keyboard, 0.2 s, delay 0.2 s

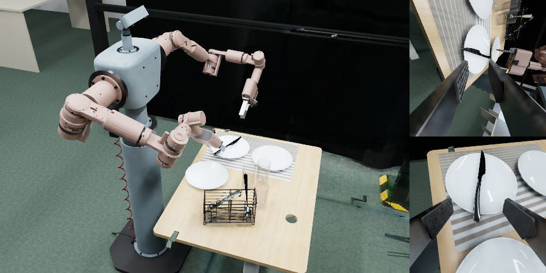R 56 1054 1455, 45 75 48, 80 -10 -60, 82. L 201 1005 1676, -34 55 -76, -24 -83 -50, 30. Camera 1123, 0 56 83, 100 0 0

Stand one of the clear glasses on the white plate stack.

R> d83 r33 s54 e10 j1
